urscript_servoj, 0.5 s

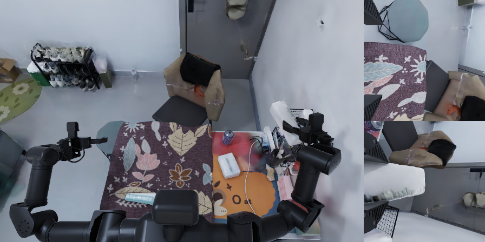R joints -30 -58 -23 -100 -5 74 66, 549 -572 388, 82 17 -54, 25 -96 8, 66. L joints 2 81 28 -97 108 72 14, 492 452 262, 60 -22 -77, -7 -97 22, 108. Camera -80 -40 1321, 55 3 -83, 3 -100 -1
servoj([-0.5301, -1.0166, -0.4069, -1.7394, -0.0804, 1.2844, 1.1566]) # right
rq_move(99) # right
servoj([0.0279, 1.4085, 0.4958, -1.6966, 1.8786, 1.2602, 0.2369]) # left
rq_move(0) # left

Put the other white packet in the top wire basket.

servoj([-0.7255, -1.0556, -0.2812, -1.5195, -0.0664, 1.2678, 1.0948]) # right
rq_move(152) # right
servoj([0.0935, 1.4266, 0.5415, -1.6988, 1.8842, 1.2384, 0.2230]) # left
